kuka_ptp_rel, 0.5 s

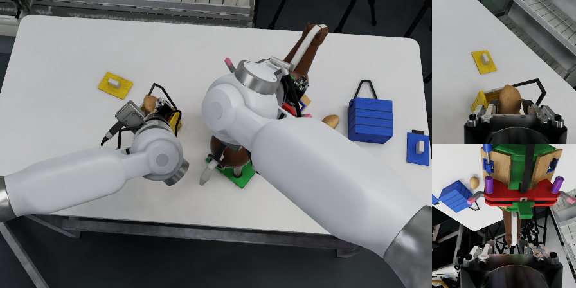R joints 86 72 -107 95 8 -6 -68, 603 -173 365, 61 -38 -70, 56 83 4, 39. L joints -35 -57 73 -100 -147 -33 -73, 629 130 139, 67 18 -72, 59 -72 37, 40. Camera 184 -41 1081, 35 1 -94, 4 -100 0

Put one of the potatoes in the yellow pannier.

R: GRIP(39.1)
L: PTP_REL {A1 1.05, A2 -0.22, A3 0.43, A4 0.38, A5 0.29, A6 -0.33, A7 0.79}
L: GRIP(54.0)
